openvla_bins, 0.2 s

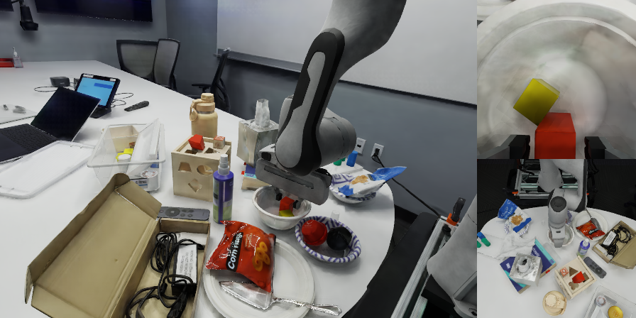R 133 112 713, -3 89 45, -77 -30 56, 43. Camera 459, 6 -89 -44

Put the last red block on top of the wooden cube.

130 129 127 128 128 128 141
